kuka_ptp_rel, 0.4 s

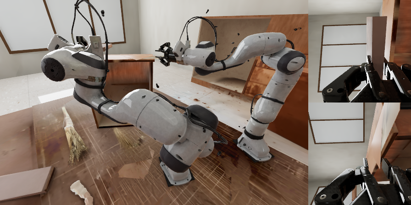R joints 38 -4 33 -102 -94 142 9, 320 341 657, 85 53 -6, -5 -2 -100, 32. L joints -6 -65 52 -119 -28 131 -24, 249 721 709, 99 -13 0, 0 0 -100, 21. Camera -522 578 823, 83 -21 -51, -25 -97 0

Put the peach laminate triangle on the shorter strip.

R: PTP_REL {A1 -0.76, A2 -9.64, A3 -4.94, A4 -6.85, A5 6.97, A6 9.77, A7 -4.48}
R: GRIP(32.4)
L: PTP_REL {A1 2.83, A2 -2.31, A3 -4.52, A4 -7.84, A5 -2.11, A6 5.01, A7 -0.12}
L: GRIP(0.0)
